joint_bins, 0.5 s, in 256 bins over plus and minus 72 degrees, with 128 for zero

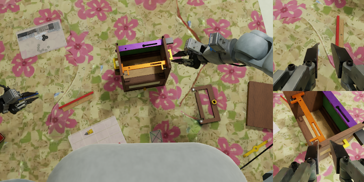R joints 26 29 -95 97 57 -4 -28, 458 -142 301, 20 65 -73, 96 -28 2, 20. L joints 84 -28 -25 -73 -26 -15 53, 354 417 178, 41 -59 -69, -84 -54 -4, 20. Camera 97 6 1200, 26 0 -97, -2 -100 0

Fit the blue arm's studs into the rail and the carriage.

112 116 131 133 134 147 132 48 104 127 143 140 149 135 132 50
